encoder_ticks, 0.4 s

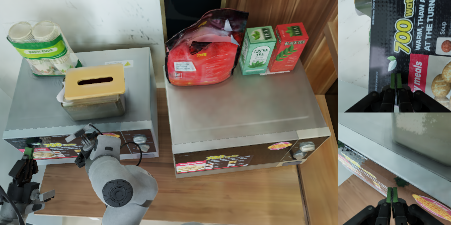R joints 41 57 35 -70 -55 167 28, 367 622 243, 26 73 -63, 95 -32 2, 0. L joints 134 55 -44 -120 -90 101 -99, 240 800 214, 86 29 42, 38 17 -91, 0. Camera 236 157 1122, 37 31 -88, 55 -83 -6
2515,2692,2441,1255,1420,3943,2362,0,3577,2679,1545,688,1027,3192,923,0

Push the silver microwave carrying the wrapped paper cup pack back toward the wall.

2536,2739,2429,1352,1426,3921,2345,0,3534,2694,1535,728,1004,3228,911,0
